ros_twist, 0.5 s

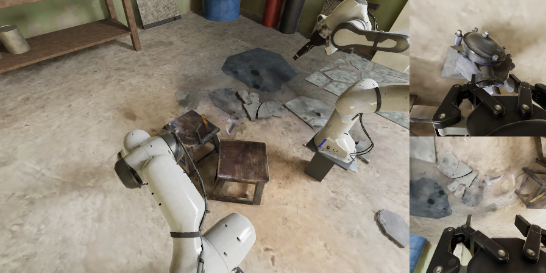R 350 -533 642, 48 0 -88, -1 100 -1, 89. L 704 337 118, 24 -6 -97, 91 35 21, 73. Camera -89 596 1214, 48 -47 -74, -69 -72 0

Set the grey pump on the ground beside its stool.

right_twist: {linear: {x: 0.000, y: 0.000, z: 0.000}, angular: {x: 0.00, y: 0.00, z: 0.00}}
right_gripper: {position: 0.089}
left_twist: {linear: {x: 0.000, y: 0.000, z: -0.012}, angular: {x: 0.00, y: 0.01, z: 0.01}}
left_gripper: {position: 0.032}
